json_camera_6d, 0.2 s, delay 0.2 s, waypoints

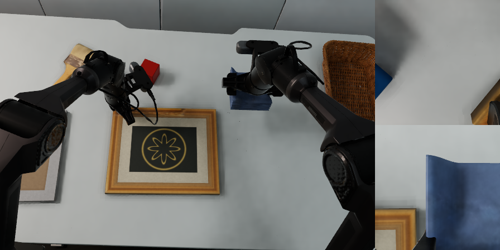R 164 -93 848, -3 12 99, 100 2 3, 88. L -190 -49 920, -8 35 93, 51 82 -27, 0. Camera 852, 6 -42 -91
{"right": {"position": [0.164, -0.093, 0.848], "rotation": [0.020, -0.993, 0.118, 0.999, 0.024, 0.030], "gripper": 0.088}, "left": {"position": [-0.190, -0.049, 0.920], "rotation": [0.856, -0.456, 0.244, 0.511, 0.817, -0.268], "gripper": 0.000}}

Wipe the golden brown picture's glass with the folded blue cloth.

{"right": {"position": [0.312, -0.131, 0.876], "rotation": [0.114, -0.986, 0.118, 0.993, 0.115, 0.001], "gripper": 0.046}, "left": {"position": [-0.192, -0.044, 0.927], "rotation": [0.859, -0.455, 0.236, 0.507, 0.820, -0.266], "gripper": 0.000}}
